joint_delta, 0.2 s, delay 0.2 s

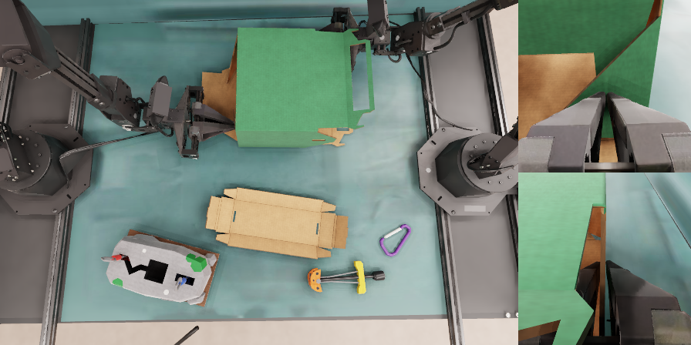R joints -61 32 37 -64 -76 18, 279 -109 72, 0 100 -9, 100 0 2, 2. L joints 26 29 56 30 -81 -1, 90 63 58, -5 -100 -8, -100 5 -1, 0. Camera -137 12 681, 19 -2 -98, 0 -100 2

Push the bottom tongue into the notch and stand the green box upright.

R500500500500500500498 L619480552600491501500
